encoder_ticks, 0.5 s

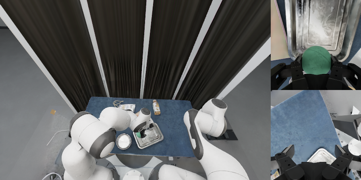R joints -14 -42 -9 -153 -6 112 51, 302 -388 329, 1 0 -100, -91 42 -1, 85. L joints -8 12 -30 -143 8 144 -28, 335 -27 82, -13 8 -99, -87 -48 8, 50. Camera -42 9 1133, 64 2 -77, 5 -100 1
1884,1571,1950,312,1978,3319,2629,85,1957,2179,1710,425,2134,3686,1727,50

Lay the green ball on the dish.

1884,1571,1950,312,1978,3319,2629,85,2010,2009,1724,222,2003,3770,1828,9
